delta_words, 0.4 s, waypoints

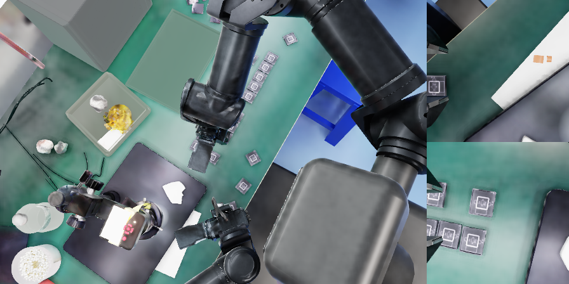R -1 950 192, 0 100 -1, -94 1 34, 51. L 31 954 -52, 0 100 0, -33 0 94, 52. Camera 1009, 0 98 18, 100 0 0

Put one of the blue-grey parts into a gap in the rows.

R right 32 up 5 near 140 ccw 23 open 1 L left 74 up 53 near 95 tipaway 0 open 1
